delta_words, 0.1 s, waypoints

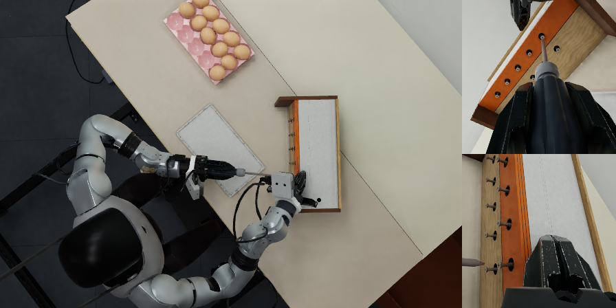R 180 1080 -12, 46 51 73, 82 -56 -13, 0. L -2 1119 -3, 99 2 -11, -8 78 -62, 26. Camera 1221, 0 100 4, 100 0 0

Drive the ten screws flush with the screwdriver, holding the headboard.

R down 8 tipaway 0 L right 3 up 2 away 1 tipnear 25 cw 1 tipleft 3 close 26
